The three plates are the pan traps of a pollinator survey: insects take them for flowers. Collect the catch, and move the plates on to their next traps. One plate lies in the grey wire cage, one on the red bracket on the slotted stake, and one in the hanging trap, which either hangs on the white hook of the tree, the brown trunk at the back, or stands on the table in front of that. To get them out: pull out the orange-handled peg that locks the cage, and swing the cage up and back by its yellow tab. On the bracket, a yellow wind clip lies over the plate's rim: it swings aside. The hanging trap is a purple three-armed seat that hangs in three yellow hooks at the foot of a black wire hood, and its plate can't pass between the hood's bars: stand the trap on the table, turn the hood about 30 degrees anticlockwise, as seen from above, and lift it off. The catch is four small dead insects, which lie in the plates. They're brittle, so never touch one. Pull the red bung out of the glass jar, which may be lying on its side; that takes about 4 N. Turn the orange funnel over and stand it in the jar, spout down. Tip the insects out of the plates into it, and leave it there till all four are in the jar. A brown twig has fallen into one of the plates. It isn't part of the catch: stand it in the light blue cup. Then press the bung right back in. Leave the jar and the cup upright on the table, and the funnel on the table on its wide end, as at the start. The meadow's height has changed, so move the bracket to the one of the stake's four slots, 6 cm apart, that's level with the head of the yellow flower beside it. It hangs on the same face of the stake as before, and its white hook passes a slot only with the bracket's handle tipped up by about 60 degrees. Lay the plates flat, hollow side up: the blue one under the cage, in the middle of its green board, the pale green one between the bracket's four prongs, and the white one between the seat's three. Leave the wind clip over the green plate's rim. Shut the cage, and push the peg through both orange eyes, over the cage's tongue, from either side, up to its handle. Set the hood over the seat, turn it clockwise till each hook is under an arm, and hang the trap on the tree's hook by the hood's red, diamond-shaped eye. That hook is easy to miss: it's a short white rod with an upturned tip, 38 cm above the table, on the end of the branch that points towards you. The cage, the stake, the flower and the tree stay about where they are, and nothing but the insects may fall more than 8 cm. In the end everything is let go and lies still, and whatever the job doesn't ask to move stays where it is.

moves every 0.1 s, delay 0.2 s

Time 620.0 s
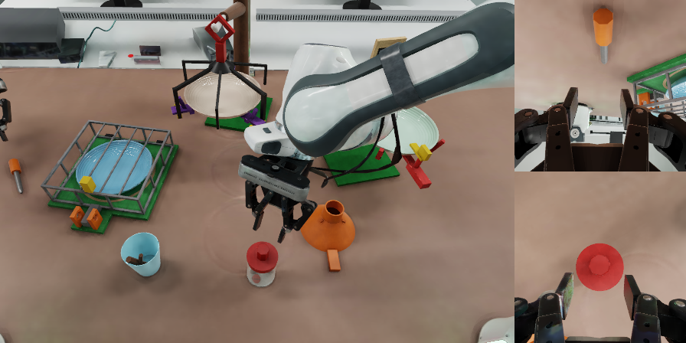C549 R515642334480590462412501547048e615517309 L340655404535569437587501550043e362554353

L503514507499496498500
L503509506500496498500
L503506505501496497500
L504506504502496497500
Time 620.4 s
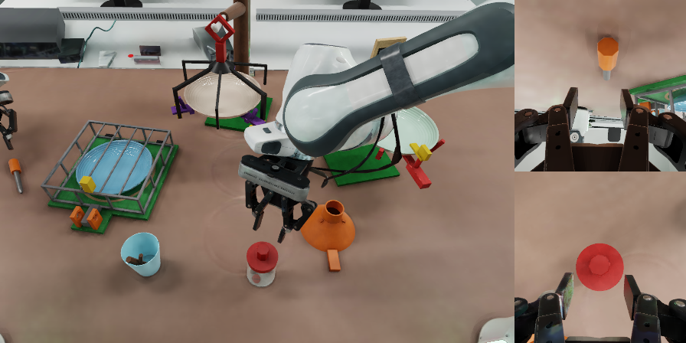C549 R515642334480590462412501547048e615517309 L339663405536567435586503550043e360562357

L504507503502496497500
L504509503502496497500
L504511503502496497500
L504510503503496497500
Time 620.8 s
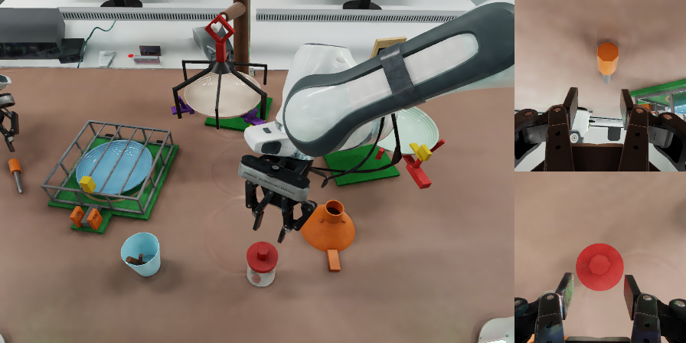C549 R515642334480590462412501547048e615517309 L339664404536566434586503550043e360563357

L503508504503496497500
L503506505504496498500
L502504506504496498500
L502503506504496498500
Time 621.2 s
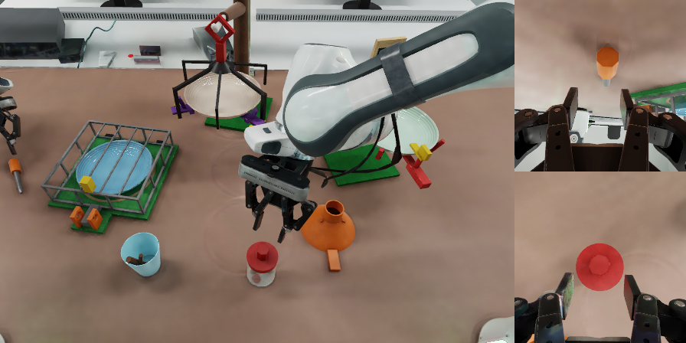C549 R515642334480590462412501547048e615517309 L340666404536565434586503550043e360564358

L503503505503496498500
L503503505503496498500
L503503505503496498500
L503503505503496498500
L503503505503496498500
L502502504503497498500
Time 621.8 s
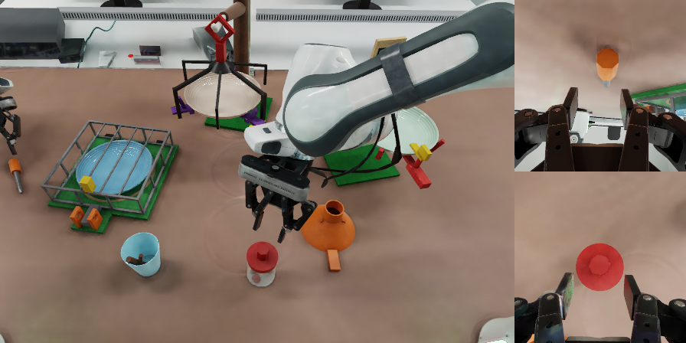C549 R515642334480590462412501547048e615517309 L340666404536566434586503551043e360564358

L501501502502498498500
hold
hold
hold
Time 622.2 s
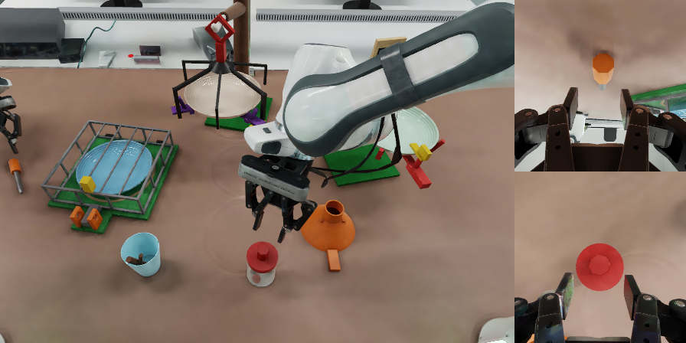C549 R515642334480590462412501547048e615517309 L340667405539566436585501553043e359565358

hold
hold
hold
hold
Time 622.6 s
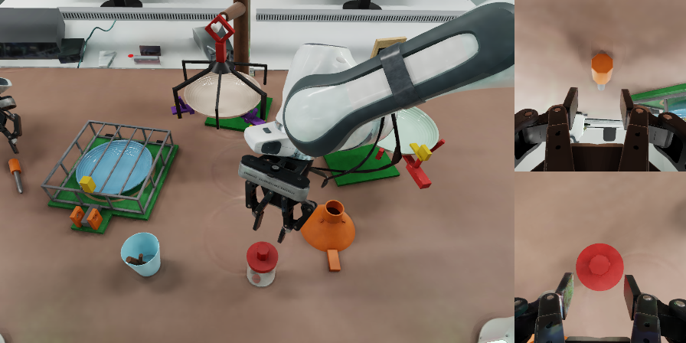C549 R515642334480590462412501547048e615517309 L340667405539566437585500553043e359565358

hold
L501503497
L502508496
L502512495500499500500
L503514495
L502510496
L502510497
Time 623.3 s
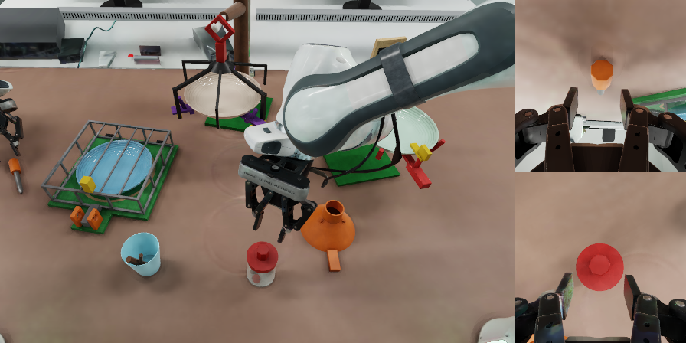C549 R515642334480590462412501547048e615517309 L340669405540567437585500553043e359565358

L501510498
L501510498
L500509499
L500510499500500500500
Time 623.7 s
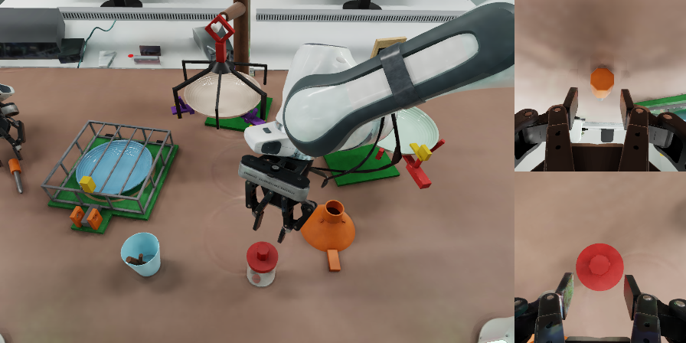C549 R515642334480590462412501547048e615517309 L341672404540567437584500554043e359565358

L500511499
L500512498
L500511498
L499508499
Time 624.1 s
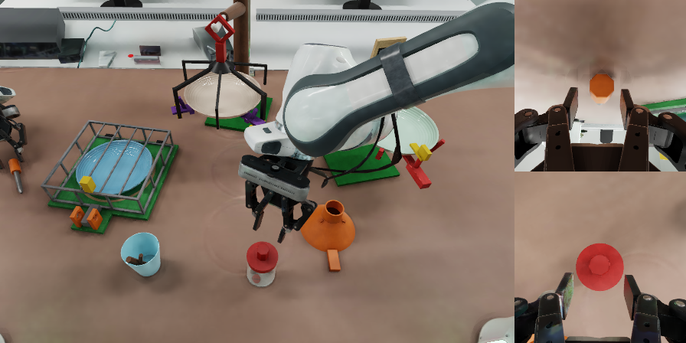C549 R515642334480590462412501547048e615517309 L342674403541567438584500555043e359565358

L499506500
L498505501
L498505501
L498505501
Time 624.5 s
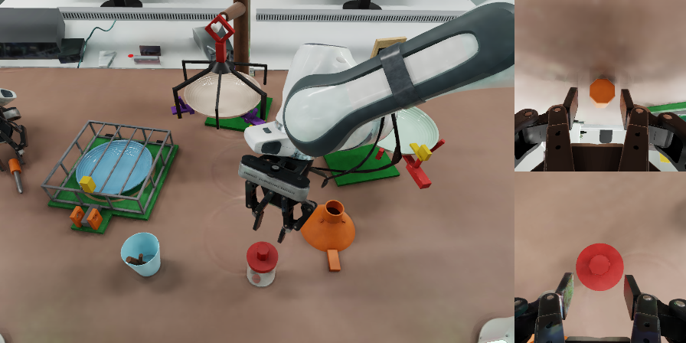C549 R515642334480590462412501547048e615517309 L342675403541567438584500555043e359565358

L498505501
L498505501
L498504501
L499503502
L499502502
L498501503
L498500503
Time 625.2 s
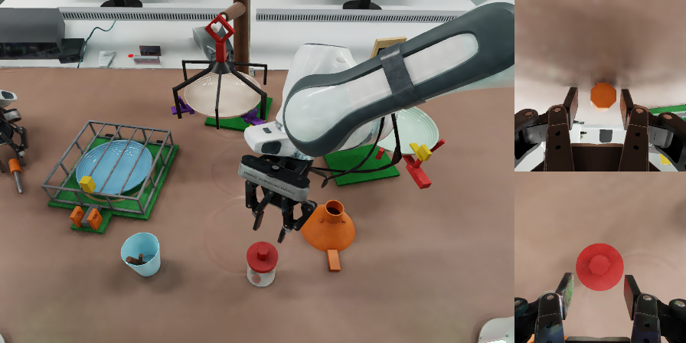C549 R515642334480590462412501547048e615517309 L342676402541566438583500555043e359565358

L498500503
L498500503
L498500503
L498500503
L498500503
L498500502
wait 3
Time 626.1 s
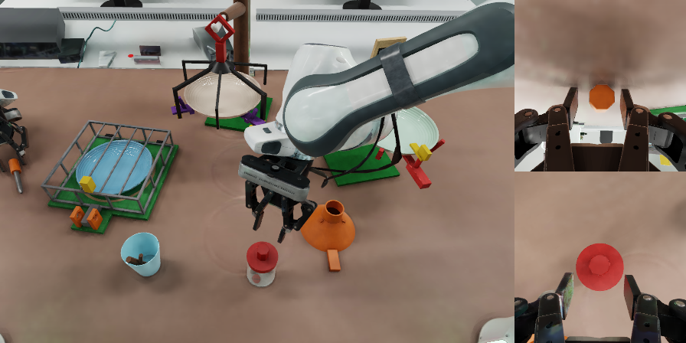C549 R515642334480590462412501547048e615517309 L342677403541567438584500555043e359566358

hold
hold
hold
hold
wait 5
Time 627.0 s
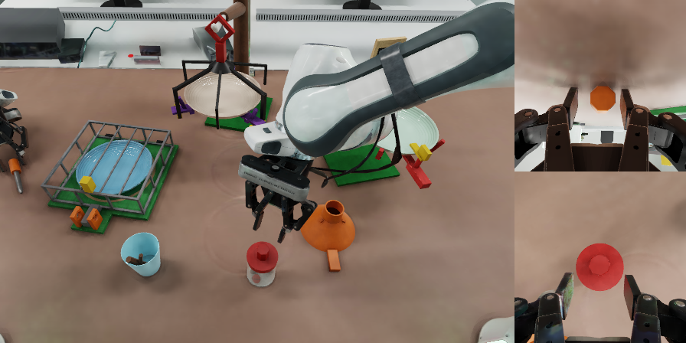C549 R515642334480590462412501547048e615517309 L342677403541567438584500554043e359566358

hold
hold
L501500500500499500460
L501500500500499500460
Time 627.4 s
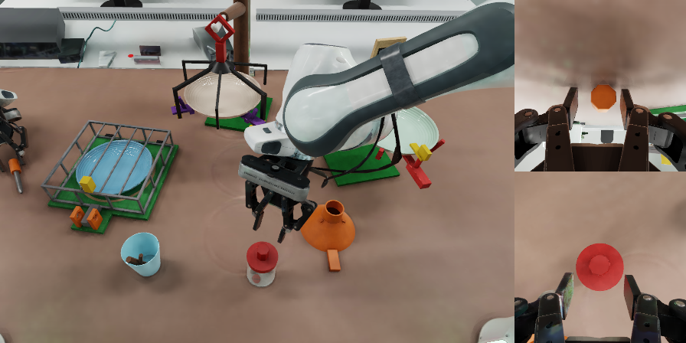C549 R515642334480590462412501547048e615517309 L342677403541567437584500554043e359566358

L501500500500499500460
L501500500500499500475
L501500500500499500479
L501500500500499500478
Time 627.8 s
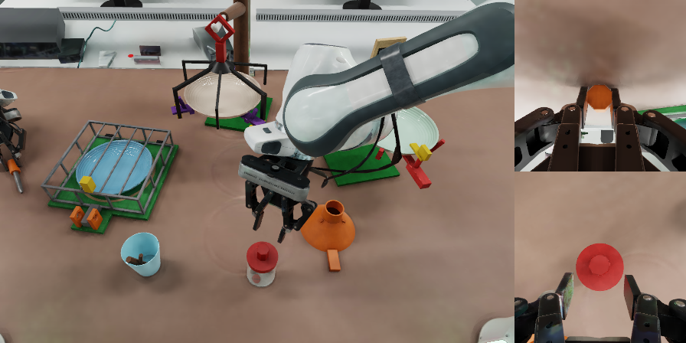C549 R515642334480590462412501547048e615517309 L341677403541567437584500554022e359566358

L501500500500500500478
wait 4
R491500504501503499500 L501490500
R483500507502507499500 L501480500
R470501513503512498500 L504472491501496498490
R460502518504515498500 L506466481503492497490
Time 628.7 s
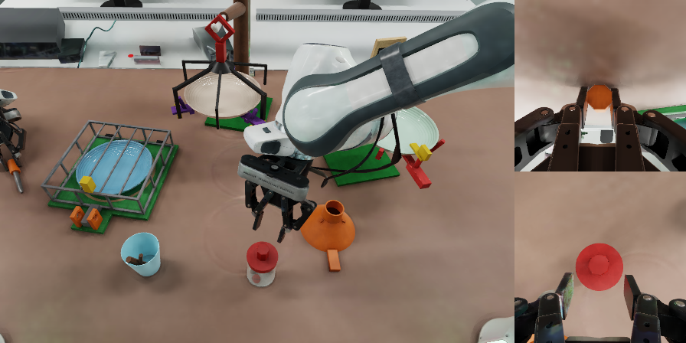C549 R514642335480591463413501549048e614517309 L342676403541566437584500555022e359566358

R457503519504516498500 L509465474504489496490
R454504520504517499506 L513470464505486495490
R452504521504518499506 L518477459507484494490
R453503521504517499506 L520484457507483493490
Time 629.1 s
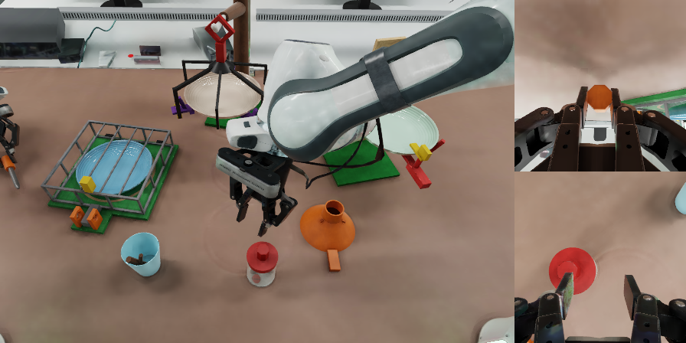C549 R504641339479593469420502560048e611519313 L342670401546566441580497560022e359560355

R452502521504518499500 L523488456508483493490
R451501522504518499500 L524489457508483493490
R452501522504518499500 L524490460508483494490
R450501522503518501505 L525490461509483494490
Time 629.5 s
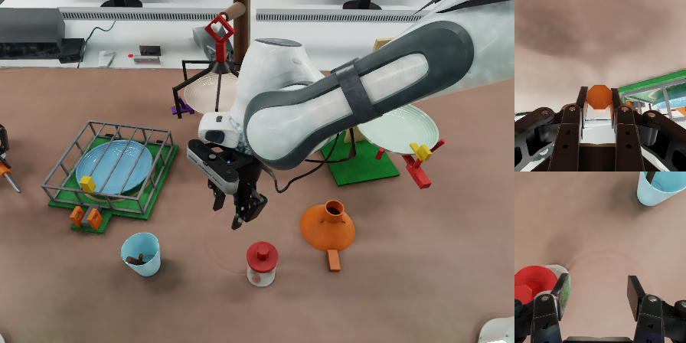C549 R492642344477595478432501574054e604524317 L345667391559565453569489572022e358547348

R449501522503518503505 L525491463509483494490
R451501521502517504505 L524491465509484494490
R451501522501518509500 L526492464510482494490
R449500522499518513500 L529494464510480494490
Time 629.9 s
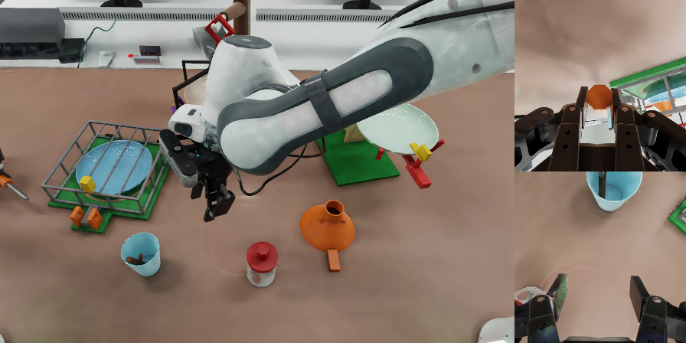C549 R479642350474595486447498585059e597529320 L350666383571563468554480581022e357538341

R461500518499514511500 L525494470509484496490
R462499517497514514500 L526496469509483496490
R460497518496516517500 L528498470510481495490
R454496518495518521506 L531501471510480495490
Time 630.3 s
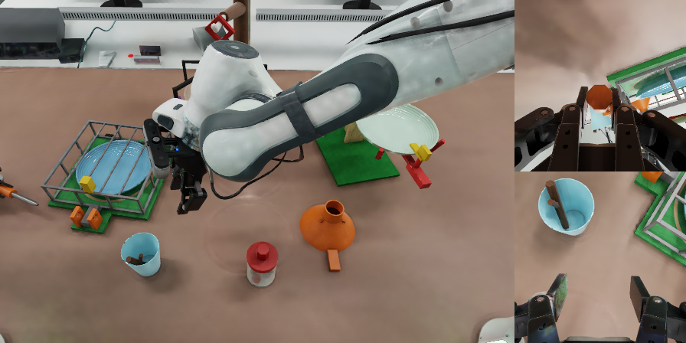C549 R466643355463593491462494592059e591534322 L356667375579560487537470588022e356532334

R452496517494519522506 L533504470510481496490
R450496516493519522507 L535501474507487498490
R450496518493519523500 L537498479504492500490
R450495520493520523500 L537493486503497501490
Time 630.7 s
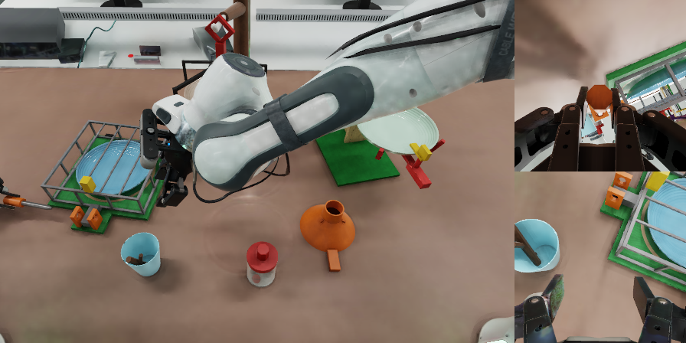C549 R454643360446584496478491597065e587540326 L363670369583556508517461590022e355528329

R451494522493520524500 L536491490
R451497523493519522500 L528491491
R451499524493518521500 L520492491
R462499522494514516500 L513493492
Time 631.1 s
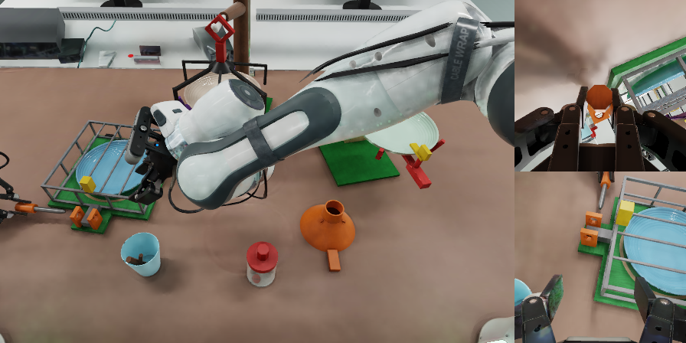C549 R440643364430571504498492600066e581549329 L371671367583554514512459590022e356527327

R462504520495511513500 L510493492
R460508517496509510500 L509494492
R467504514497507508500 L510494492
R466508513498506506500 L510494492
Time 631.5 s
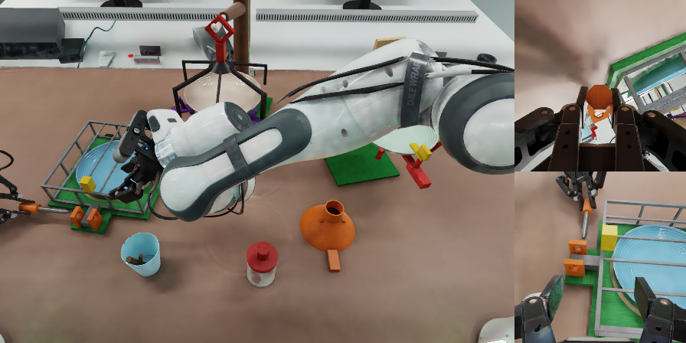C549 R429646368422562509509497600066e575562332 L372670367583554514512458590022e357526326

R468511513498505504500 L510494492
R473509512498504503500 L510494492
R475508512498504503500 L510494492
R478506512498503504500 L509493494
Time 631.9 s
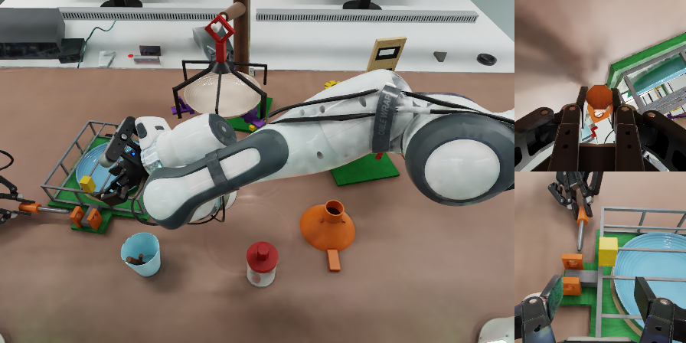C549 R421650369421560510512498599066e569572329 L373671366583554514512458590022e357525326

R481505512498503503500 L507493496
R484503512498503503500 L503494499
R487502512498503503500 L501496500
R488501510498503503500 L500498501
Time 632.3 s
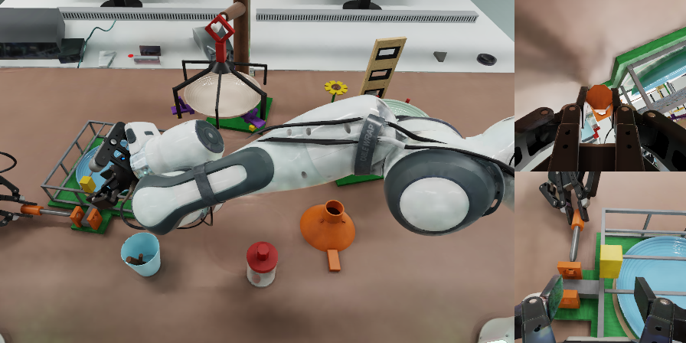C549 R415654370420560511512498599066e565581325 L375670365582555514513458590022e358524324

R489501510498503503500
R490501510498503503500
R490501510498503503500
R492500510498503503500
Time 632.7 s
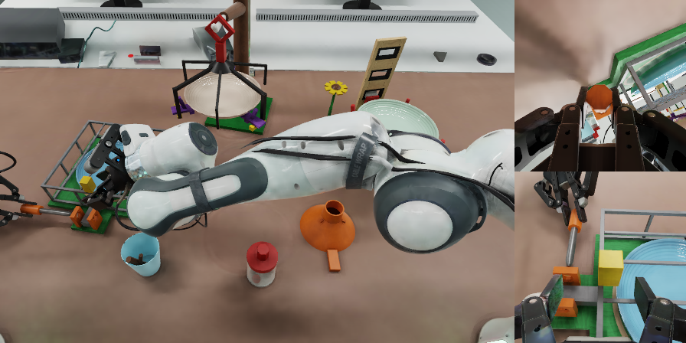C549 R412656370420559511512498599066e563588323 L375669364582555514513458590022e358523323

R495498509498503503500
R497497509499503502500
R499496509498503502500
R499496509498503502500
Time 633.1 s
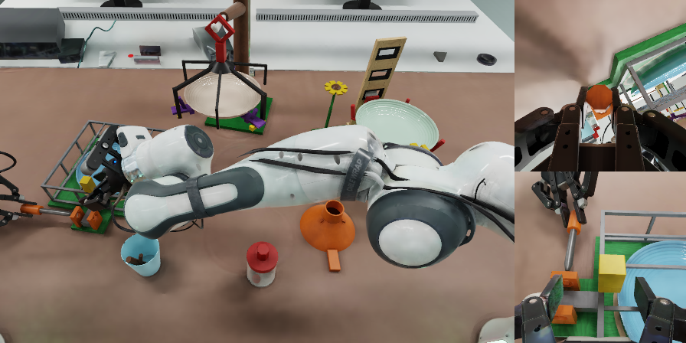C549 R409657371420559511512498599066e562593321 L375669364582556514513458590022e358523322

R500496508498502502500
R501496508498502502500
R501497508498502502500
R501497508498502502500
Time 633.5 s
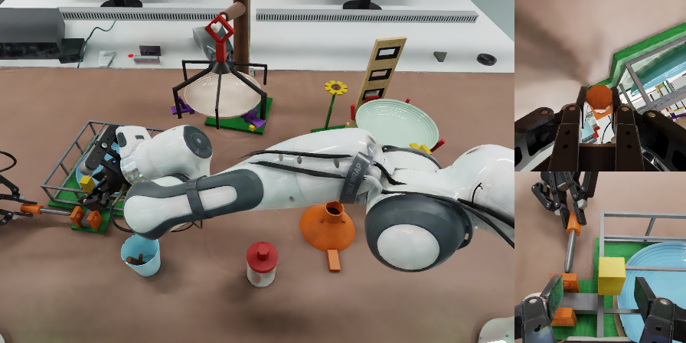C549 R409657371420559511513498599066e562594321 L375669365582556514514457589022e358523322

R501497508498502502500
R501497508498502502500
R501497508498502502500
R501497508498502502500
R501498506
R501498504
R500499502
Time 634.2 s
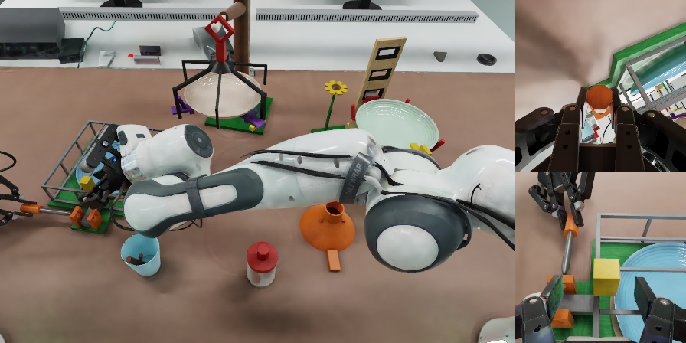C549 R409656372419558512514499599066e562594321 L375669365582556514513457589022e358523322

hold
hold
hold
hold
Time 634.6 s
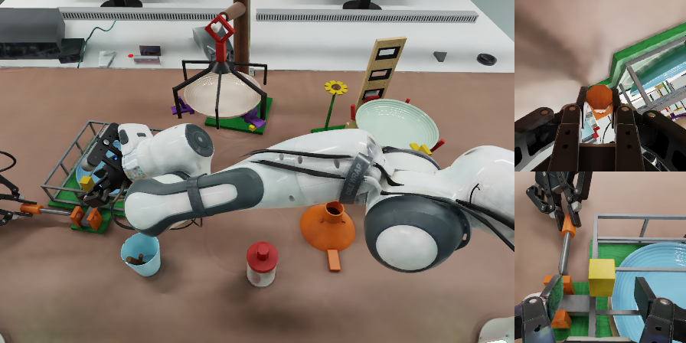C549 R409656373419558512514499599066e562595321 L375669365582556514513457589022e358523322

hold
hold
hold
hold
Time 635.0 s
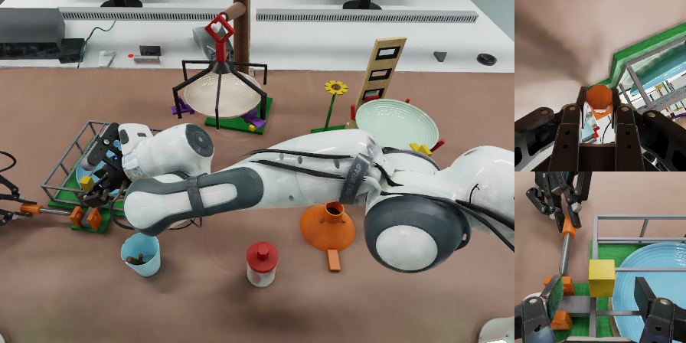C549 R409656373419558512515500599066e562595321 L375669365582556514513457589022e358523322

hold
hold
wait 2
R501500499501499499460
R501500499501500499460
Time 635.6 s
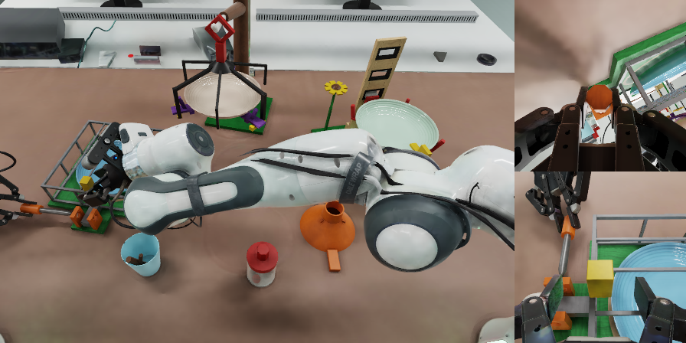C549 R409656373419557512515501599066e562595321 L375669365582556514513457589022e358523322

R501500499501500500460
R501500499500500500460
R501500499500500500465
R501500500500500500475
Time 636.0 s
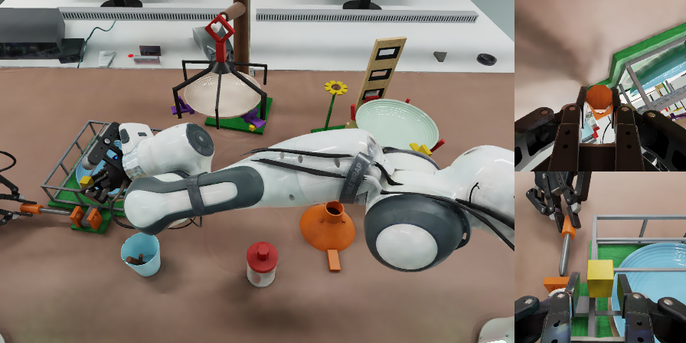C549 R409656373419557512515500599030e562595321 L375669365582556514513457590022e358523322

R501500499501500499478
R501500500501500499478
R501500500501500499478
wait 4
R501502499 L503500499
R501504499 L505500499
R501505499 L508500498
R501507498 L510500498
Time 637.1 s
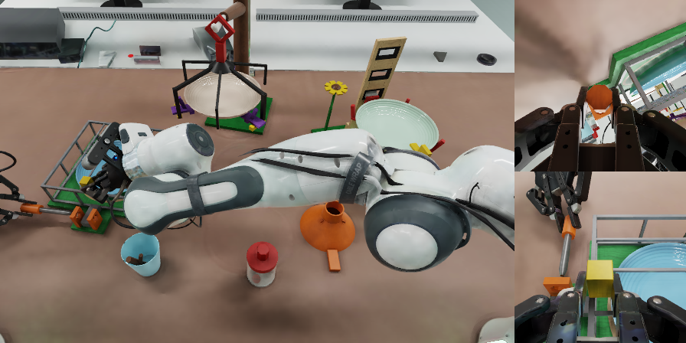C549 R409656373419557512515500599022e562595321 L375669365582555514513458590022e358523322

R501507498 L511501497
R501507498 L512501497
R501507498 L513501496
R501507498 L513501496
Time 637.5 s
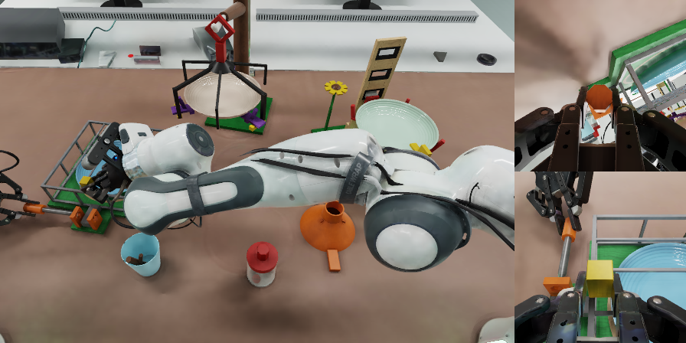C549 R409656373419557512515500599022e562595321 L377669365582555513514458589022e359523322

R501507498 L515500496
R501507498 L517500495
R501507498 L520499495
R501507498 L523499494
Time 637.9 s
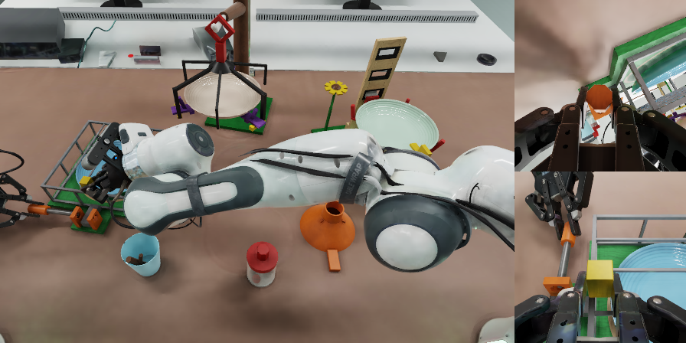C549 R409656373419557512515500599022e562595321 L379669365583555513514458590022e359523323

R501507498 L524498494
R501507498 L524498494
R501507498 L524498494
R501507498 L523498494
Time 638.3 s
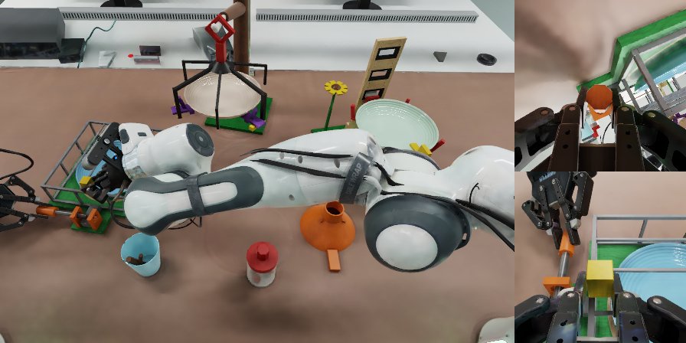C549 R409656373419557512515500599022e562595321 L385669364583555512514459590022e361522322

R501507498 L517498495
R501507498 L515498496
R501507498 L514498496
R501507498 L514498496
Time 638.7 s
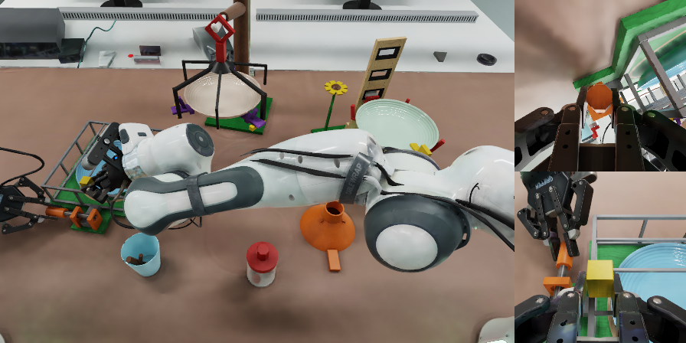C549 R409656373419557512515500599022e562595321 L391669363583555512514459590022e363521321

R501507498 L512498496
R501507498 L512498496
R501507498 L512498496
R501507498 L513498496
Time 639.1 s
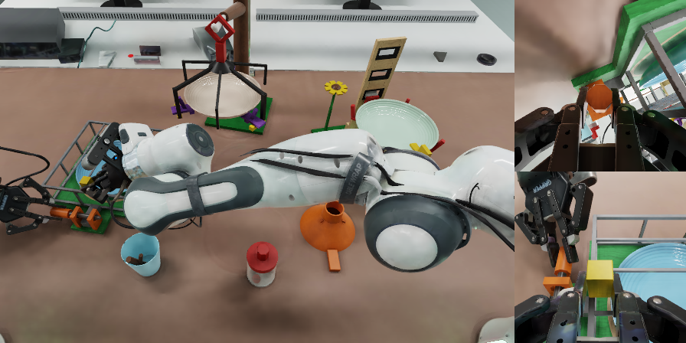C549 R409656373419557512515500599022e562595321 L393669362583555512514459590022e364521321

R501507498 L513498496
R501507498 L510498497
R501507498 L507498497
R501507498 L505498498
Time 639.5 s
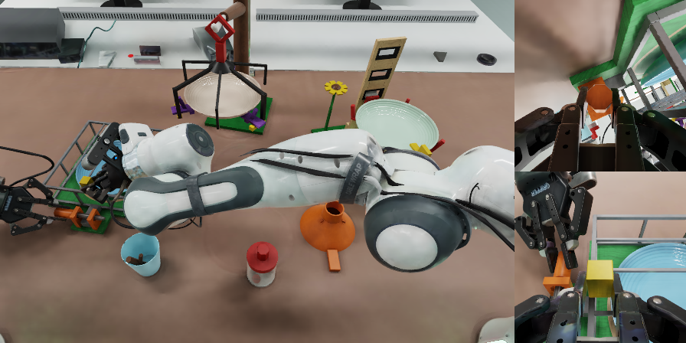C549 R409656373419557512515500599022e562595321 L396669362583555512513459590022e365521320

R501507498 L504498498
R501507498 L504498498
R501507498 L504498498
R501507498 L504498498
R501507498 L504498498
R501507498 L504498498
R501507498 L504498498
R501507498 L505499498
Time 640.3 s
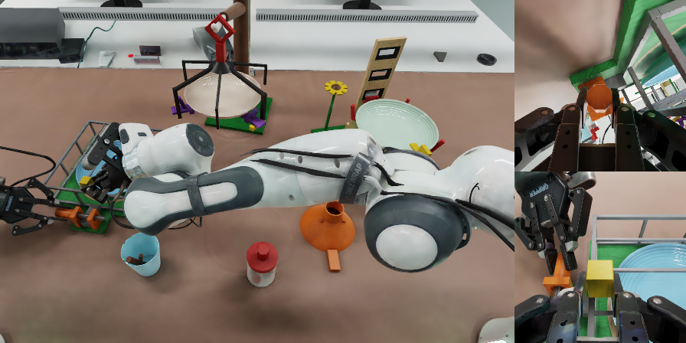C549 R409656373419557512515500599022e562595321 L396669362582556513513459590022e365520319

R501507498 L505499498
R501507498 L504499498
R501507498 L504499498
R501507498 L505499498
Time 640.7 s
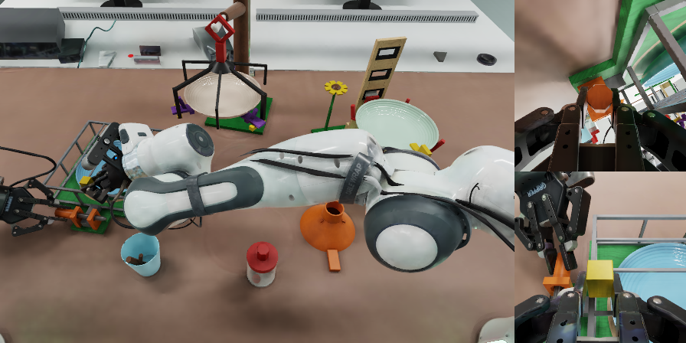C549 R409656373419557512515500599022e562595321 L396669362581557515513458590022e365519318

R501507498 L505499498499500498515
R501507498 L504499498499500498515
R501507498 L504499498499500498515
R501507498 L504499498499501498508
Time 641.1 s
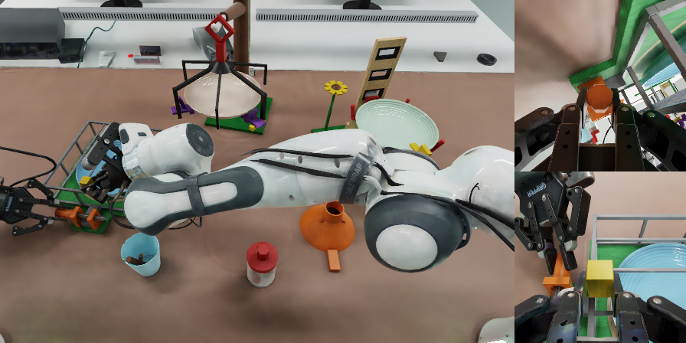C549 R409656373419557512515500599022e562595321 L396669362581557515513458590022e365519318

R501507498
R501507498 L498500500
R501507498 L497500500
R501507498 L497500500
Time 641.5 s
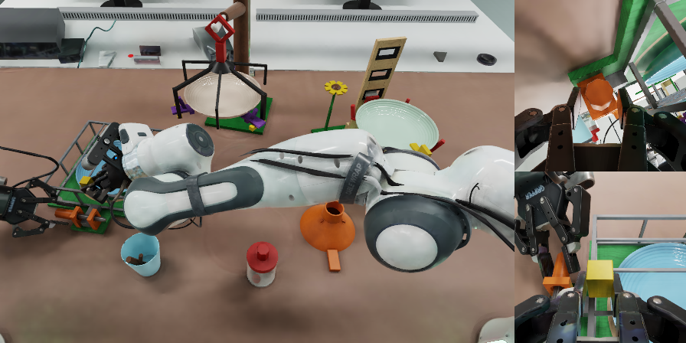C549 R409656373419557512515500599022e562595321 L398669361582556514514458590037e366519318

R501507498 L497500500
R501507498 L497500500
R501507498 L497500500
R501507498 L496500500
R501507498 L496501501
R501507498 L495501500
R501507498 L496501500
